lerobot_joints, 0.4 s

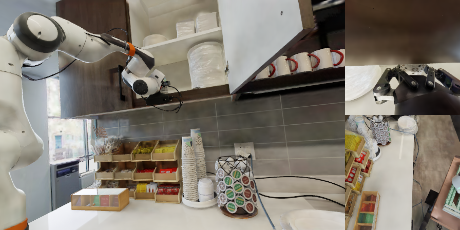R joints -39 -2 46 -105 143 143 -143, 733 162 746, 84 48 26, -49 87 0, 74. Camera 8 -613 461, 72 69 8, 70 -71 -10
{"j1.pos": -38.7, "j2.pos": -2.1, "j3.pos": 46.5, "j4.pos": -105.2, "j5.pos": 143.3, "j6.pos": 143.1, "j7.pos": -142.8, "grip.pos": 84}

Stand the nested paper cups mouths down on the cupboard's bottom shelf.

{"j1.pos": -38.7, "j2.pos": -2.1, "j3.pos": 46.5, "j4.pos": -105.2, "j5.pos": 143.3, "j6.pos": 143.1, "j7.pos": -142.8, "grip.pos": 100}
